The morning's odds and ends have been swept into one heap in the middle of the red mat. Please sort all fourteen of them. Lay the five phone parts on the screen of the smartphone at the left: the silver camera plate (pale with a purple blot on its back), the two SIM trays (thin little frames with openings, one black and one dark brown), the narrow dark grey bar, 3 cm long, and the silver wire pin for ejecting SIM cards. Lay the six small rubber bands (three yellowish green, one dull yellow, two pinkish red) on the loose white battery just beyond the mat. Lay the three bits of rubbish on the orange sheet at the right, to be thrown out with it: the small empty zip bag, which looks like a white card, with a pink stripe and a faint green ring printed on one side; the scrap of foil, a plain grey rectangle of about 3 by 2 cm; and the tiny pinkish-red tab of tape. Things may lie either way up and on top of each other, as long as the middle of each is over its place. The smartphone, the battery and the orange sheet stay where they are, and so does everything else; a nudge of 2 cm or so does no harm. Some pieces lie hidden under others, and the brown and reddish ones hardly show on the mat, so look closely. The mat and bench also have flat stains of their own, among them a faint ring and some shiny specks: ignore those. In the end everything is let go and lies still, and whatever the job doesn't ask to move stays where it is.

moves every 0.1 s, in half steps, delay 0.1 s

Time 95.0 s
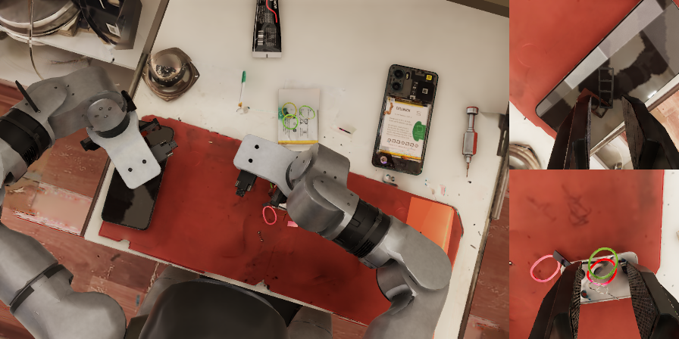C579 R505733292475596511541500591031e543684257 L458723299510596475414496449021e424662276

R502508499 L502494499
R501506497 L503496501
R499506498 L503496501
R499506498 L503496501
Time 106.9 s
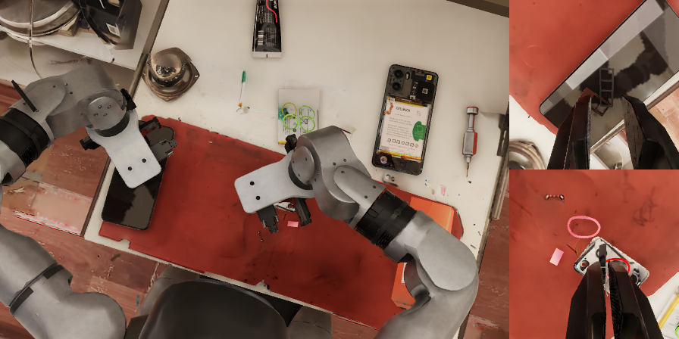C579 R506728286476596490464501593004e548675257 L458722299510596475414496449021e424662276

R493492498
R493494498
R496494499
R496494501
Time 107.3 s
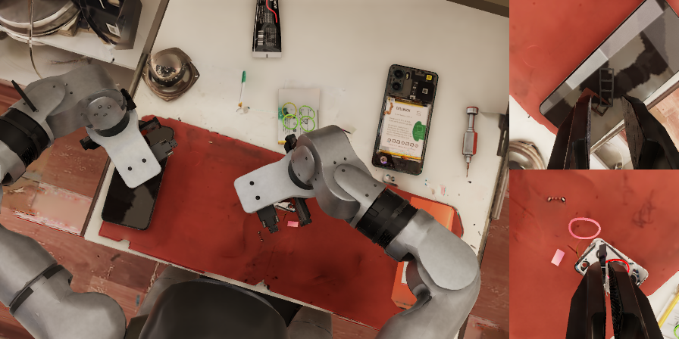C579 R506728285475596489463501593004e548674257 L458722299510596475414496449021e424662276

R497496503
hold
hold
hold
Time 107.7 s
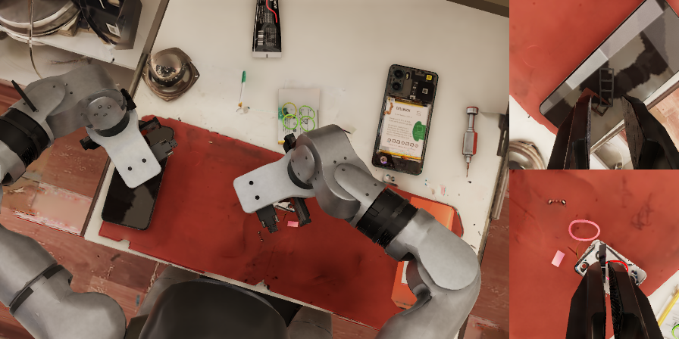C579 R506727286474596489463501593004e548674257 L458722299510596475414496449021e424662275

hold
L488496502497486499500
L473490502494474496500
R480500509499508504497 L451480505489452491500
R457498518499516509497 L435476506486436488500
R423498535496532514497 L427472509486426483500
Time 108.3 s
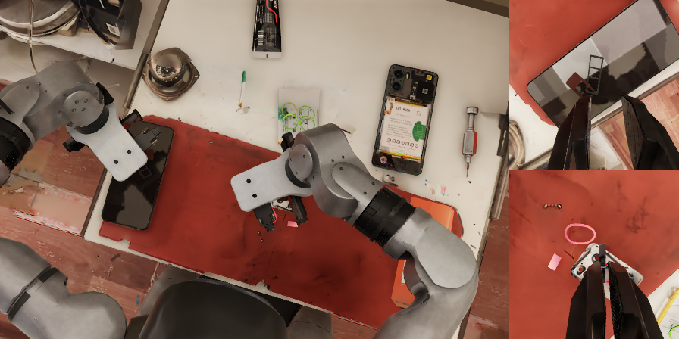C579 R503727286473596489465500594004e546674258 L452720300518595475426497433021e421661272

R400498549495544518497 L425470509486424483500
R385498560495552523497 L430470510490428482500
R386498564495556523497 L432472511492430482500
R389498567497556524497 L446480509493446485500
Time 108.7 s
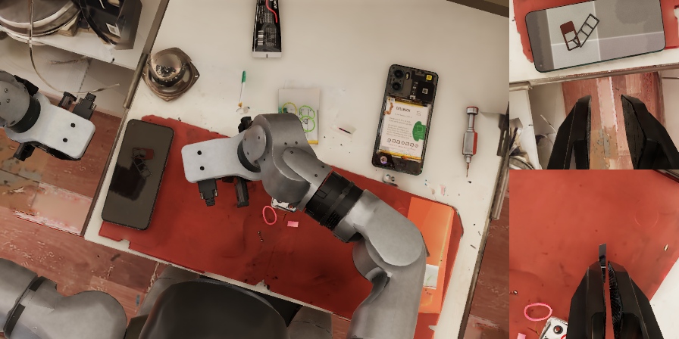C579 R482727294459591495487499599004e532677263 L438714302538591482462497408021e416659265

R393498566499556523497 L460486506494460489500
R417506556499546517497 L478494503496478495500
R441516546500538513497 L485500499497488499500
R476526529502522506497 L491504497
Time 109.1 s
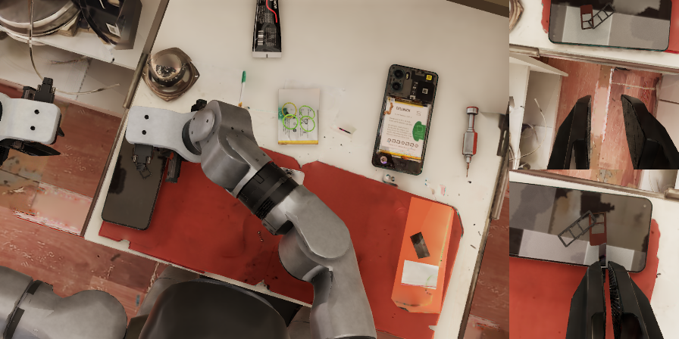C579 R462726304447584508516500599004e513678264 L432712303546588489481497402021e414658262

R496532514503510501497 L491504497
R506522506 L492504496
R504514501 L492504496
R504508499 L495504497
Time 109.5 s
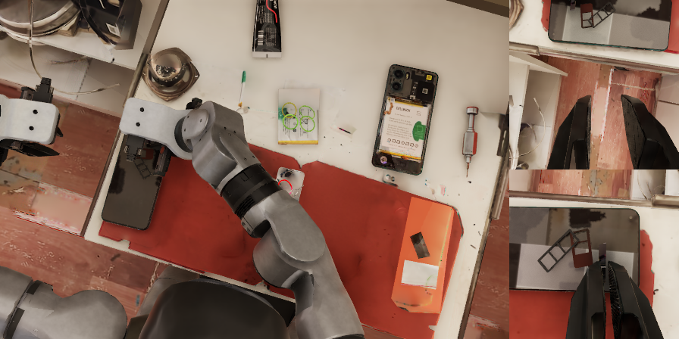C579 R460729307445583513523500597004e507678263 L431712303546588489482497402021e414658262

R503508497 L497502499
R501506497
R501506497
R501504497
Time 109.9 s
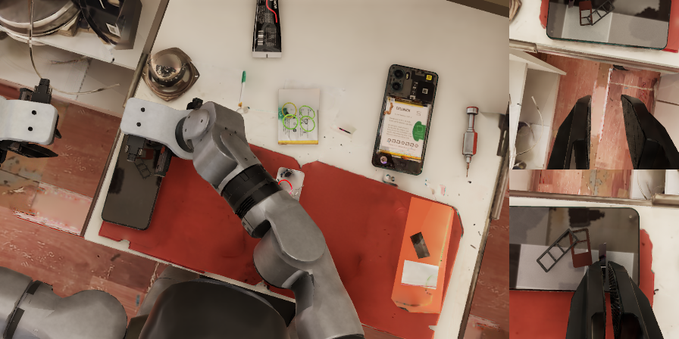C579 R460729307445582513523500597004e507678263 L431712303546588489483496401021e414658262

R502502499
hold
hold
hold
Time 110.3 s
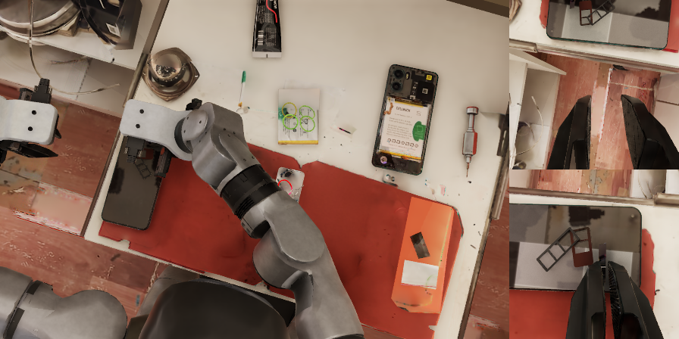C579 R460730307446583513522500597004e508678263 L431712303546588489483496401021e414658262

R502498499499500498514
R502494499500500500513
R519478494499502496508
R536462487498502494500
R578474467496504487500
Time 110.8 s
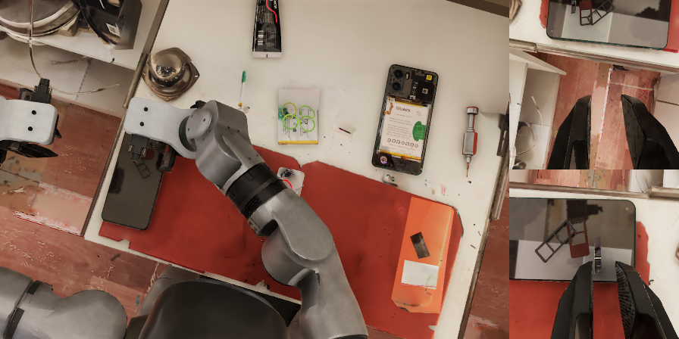C579 R463728307448584514524499597015e512678263 L431712303546588489483496401021e414658262

R609490446492504482500
R633500436490506476500
R627500432490504476500
R623500438489504478500
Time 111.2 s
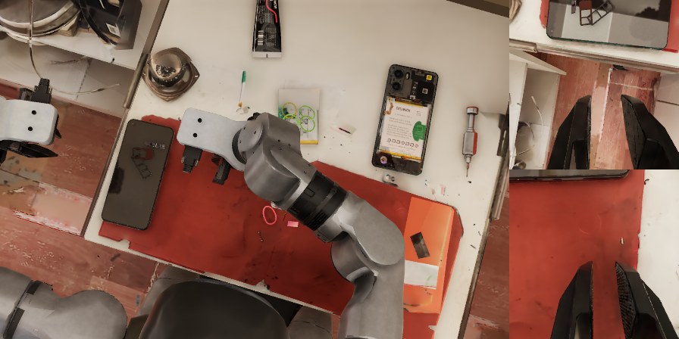C579 R487727301461591514529498596015e532680263 L431712303546588489483496401021e414658262

R620502443489504480500
R587500456492502488500
R561498466493502492500
R526496483
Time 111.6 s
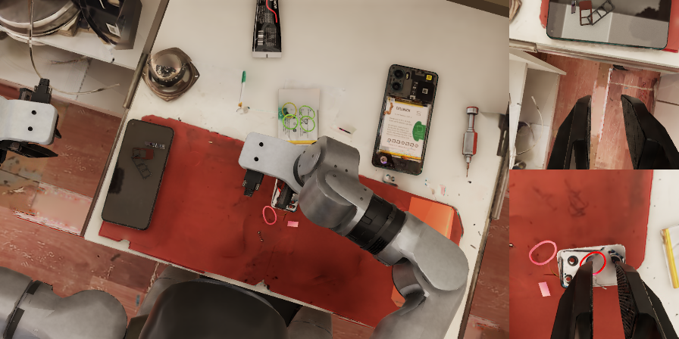C579 R509728291475596509532499595015e547678257 L431712303546588489483496401021e414658262

R508496493
R496496499
R496496501
R496496501
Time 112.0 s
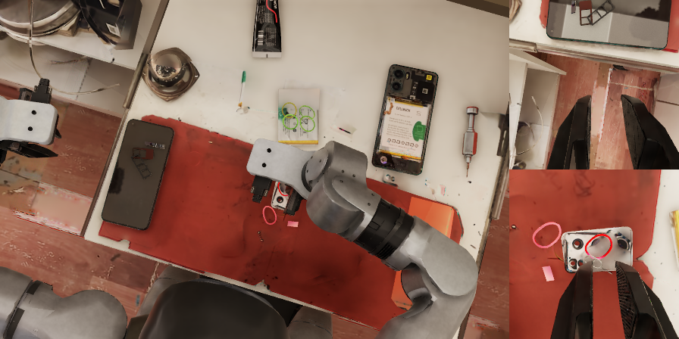C579 R511728290476597508532500595015e548677256 L431712303546588489483496401021e414658262

R496496501
R497496503
R499496503
hold
hold
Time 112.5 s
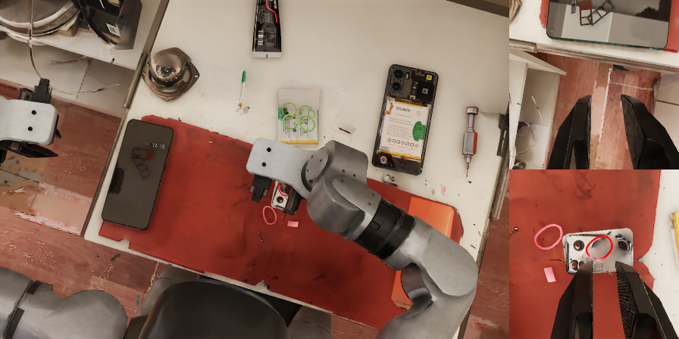C579 R510728290475597508532500595015e548677256 L431712303546588489483496401021e414658262

hold
hold
R492508501502478499517
R483516499503458501517
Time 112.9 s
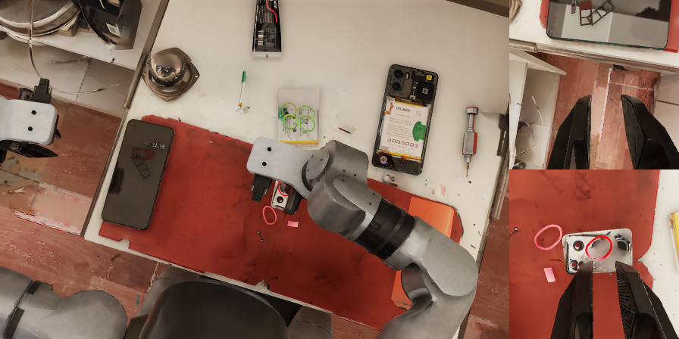C579 R510728290474596508531500595019e548677256 L431712303546588489483496401021e414658262

R487522498502464499509
R499524503501482497500
R503524503501494497500
R503524501
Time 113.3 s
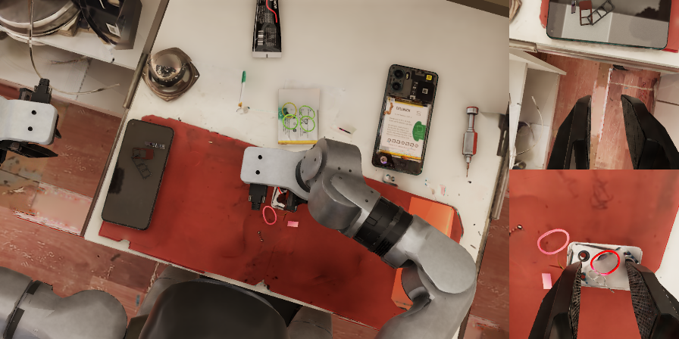C579 R507731290472596503515501599031e548677256 L431712303546588489483496401021e414658262

R501518504
R502512506
R501508504
R501508504
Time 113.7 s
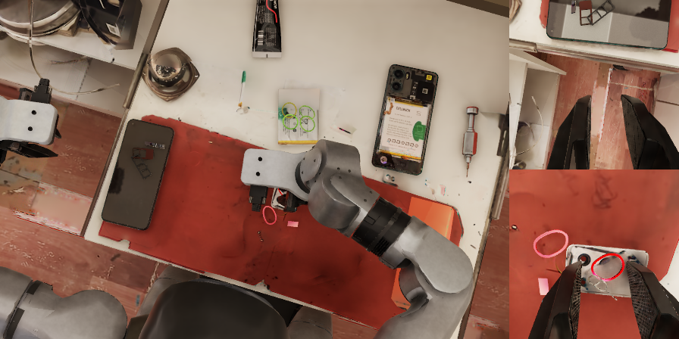C579 R507733289471596502515502599031e548679256 L431712303546588489483496401021e414658262

R501506504
R503506503
R502506499
R502504499
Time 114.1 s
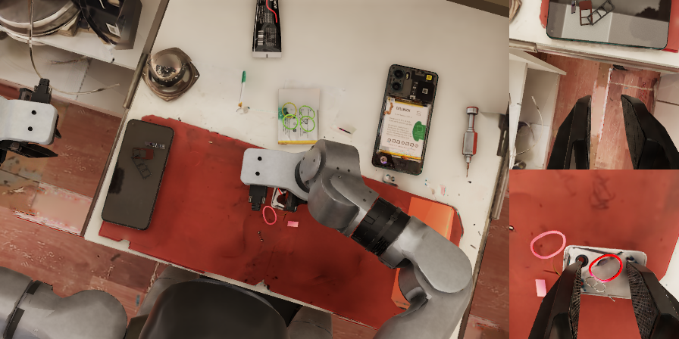C579 R507734290472596503515501599031e547679256 L431712303546588489483496401021e414658262

R503504501
R502504499
R502504499
R502504499
R502504499
R502504499
R502504499
R502504499
R502504499501500497482
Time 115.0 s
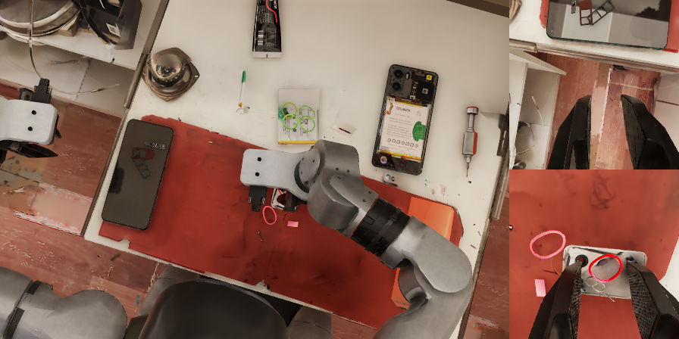C579 R507734290472596503514501599031e547679256 L431712303546588489483496401021e414658262

R502504499501500497482
R501504497499502498490
R504504499
R504504499
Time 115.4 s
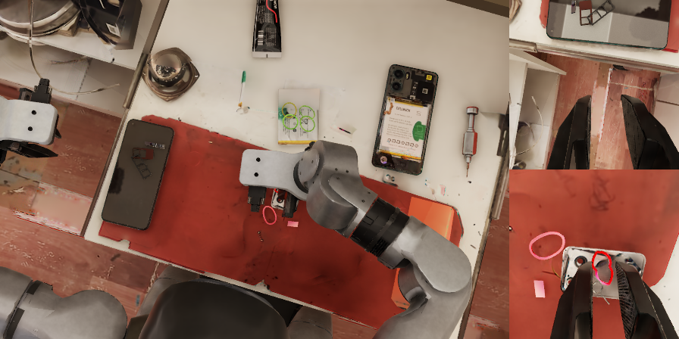C579 R507734290472596504513500599015e547679256 L431712303546588489483496401021e414658262

R502504499
R502504499
R504494499
R502486499
R506472498
R510460499
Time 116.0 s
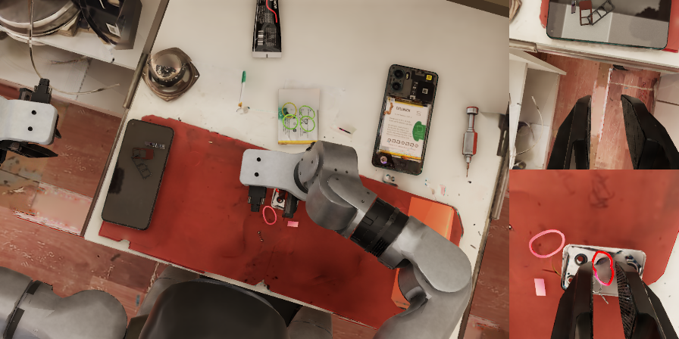C579 R508733290474596504515500599015e548678256 L431712303546588489483496401021e414658262

R506460498
R502468499
R497478499
R494484500
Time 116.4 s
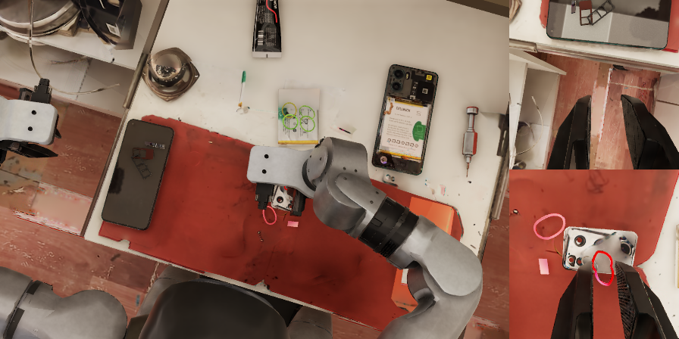C579 R511729290475597504516499599015e549676256 L431712303546588489483496401021e414658262

R492488501
R494488502
R494488502
R494488502
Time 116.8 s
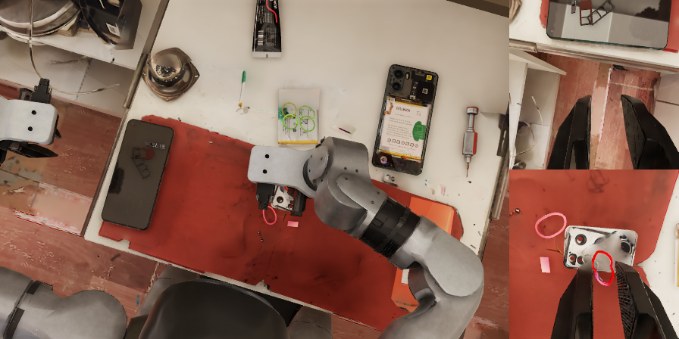C579 R510729290475597504515500599015e549675256 L431712303546588489483496401021e414658262

R496492501
R496496501
hold
hold
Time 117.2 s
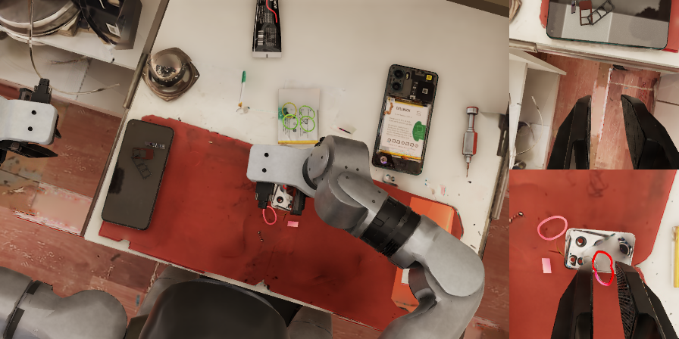C579 R510727290473596504515500599015e549675256 L431712303546588489483496401021e414658262

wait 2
R500500521500504500500
R501500544500510500500
R508500585500522500500
R516504610499528498500
R522516602501528496500
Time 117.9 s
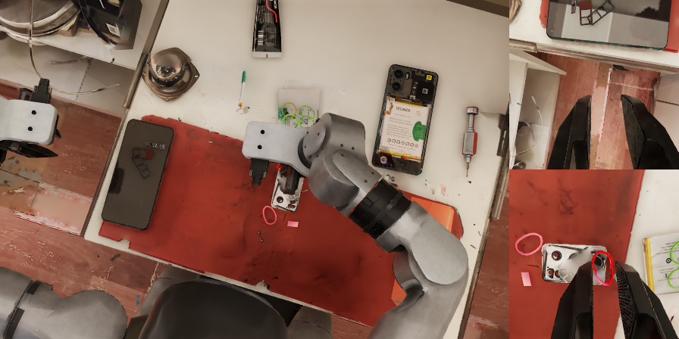C579 R507726300471596505521501598015e543674260 L431712303546588489483496401021e414658262

R530528581500524494500
R529534543500516494500
R526532521500508494500
R525522507500504494500
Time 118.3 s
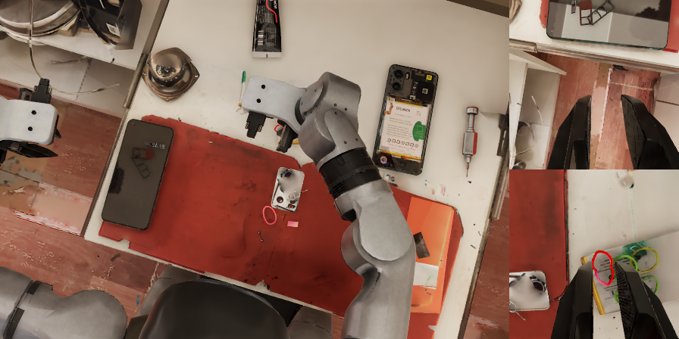C579 R508730312471595508532501595015e531675265 L431712303546588489483496401021e414658262

R515514501
R515508500500500494500
R512506498500500494500
R512506498500500494500
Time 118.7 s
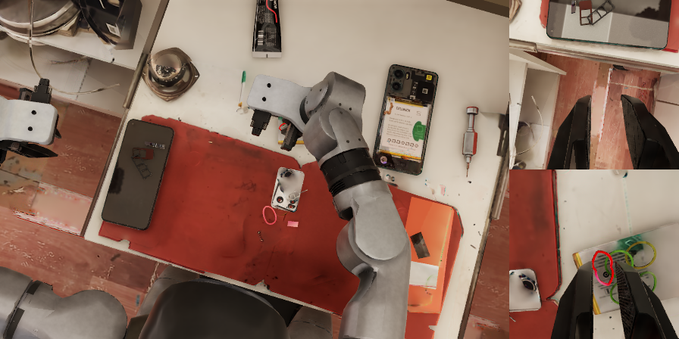C579 R509732313472596509533501594015e530675265 L431712303546588489483496401021e414658262

R510504499
R506504500
R504502501
hold
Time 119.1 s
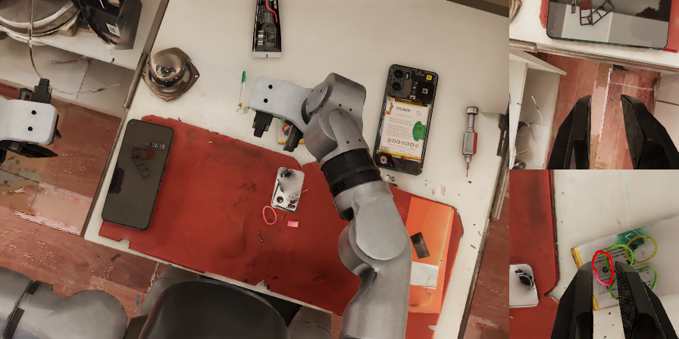C579 R511732312474596508533501594015e530675265 L431712303546588489483496401021e414658262

hold
hold
hold
R498498501500500500517
R500494500500500500517
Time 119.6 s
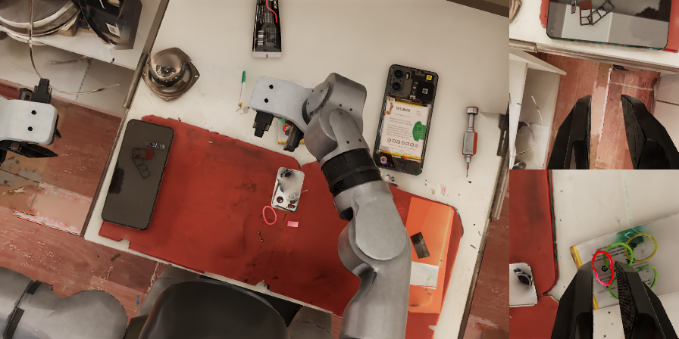C579 R511732313474596508533501594018e530675265 L431712303546588489483496401021e414658262

R500476494500494500509
R500460485500486500500
R499466458500464500500
R496482434501442502500
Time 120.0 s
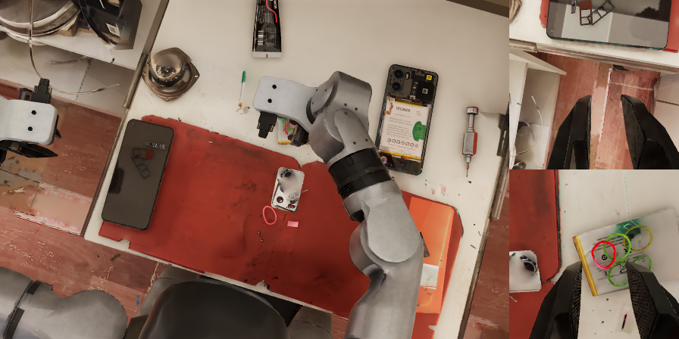C579 R512729311475596508528500596031e534674264 L431712303546588489483496401021e414658262

R495496418499428503500
R488500416499420503500
R488498422501426502500
R492498429501432504500
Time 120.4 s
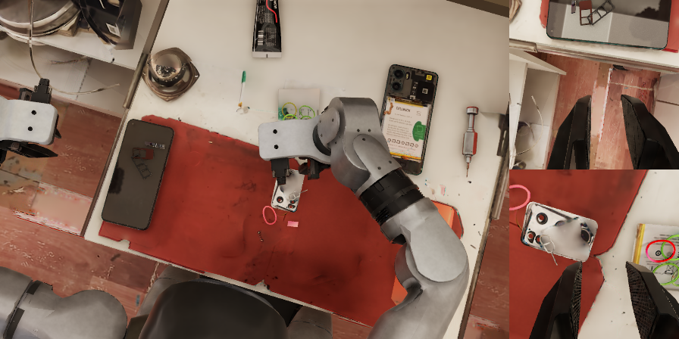C579 R513728298473596497489501599031e546673259 L431712303546588489483496401021e414658262

R493498446501450504500
R494498460499462504500
R493496479501480502500
R495496491501492502500
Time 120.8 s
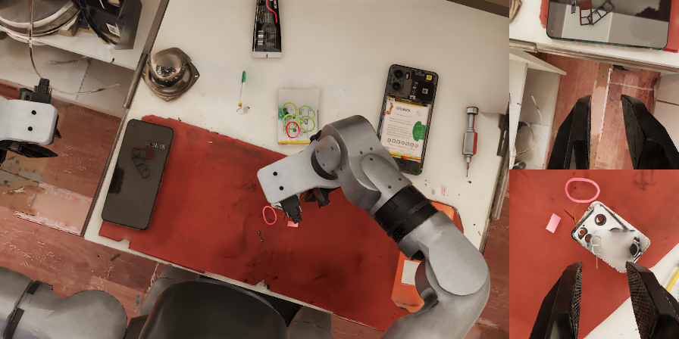C579 R513728288475596489461500592031e550673256 L431712303546588489483496401021e414658262

R497496497
R498496501
R498496501
R498496501
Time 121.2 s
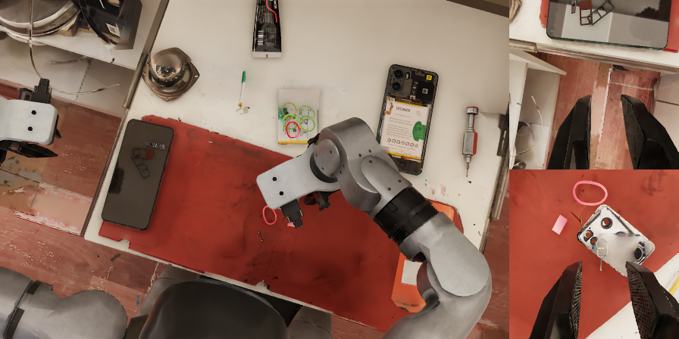C579 R513728287475596489459500591031e550673255 L431712303546588489483496401021e414658262

R498496501
R498496501
hold
hold
hold
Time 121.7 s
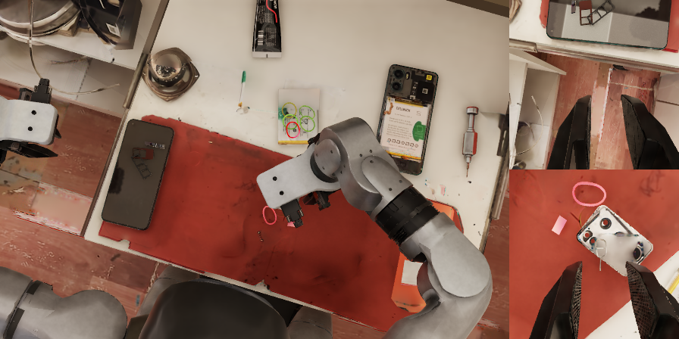C579 R513728288474596489459500591031e551673255 L431712303546588489483496401021e414658262

hold
R492516496500500500485
R487532492500500500485
R489534493500498500492
R497530497
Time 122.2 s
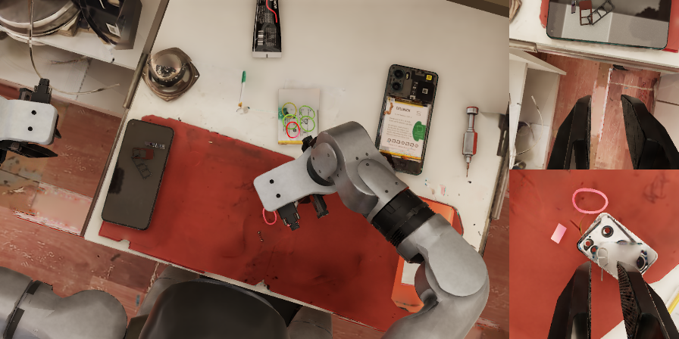C579 R511731286473596488460500591017e550674255 L431712303546588489483496401021e414658262

R501520502
R501516504
R501508502
R501506502
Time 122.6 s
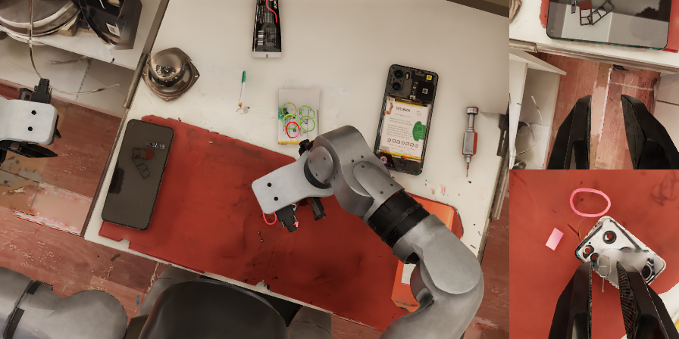C579 R511734286473596488459500591017e549676255 L431712303546588489483496401021e414658262

R502504499
R502504499
R502504499
R502504499
R502504499
R502504499
hold
